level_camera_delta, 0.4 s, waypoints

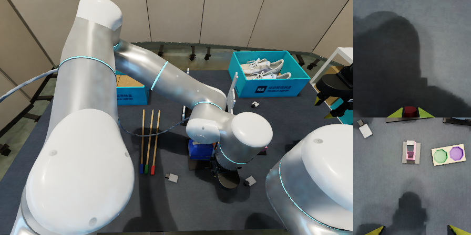R 529 443 380, 0 100 0, -1 0 100, 61. L 173 698 238, -1 100 0, -99 -1 -11, 13. Camera 736, 0 79 61, 100 0 0

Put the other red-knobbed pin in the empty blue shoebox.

R500500500500500500501 L499395483500501500487
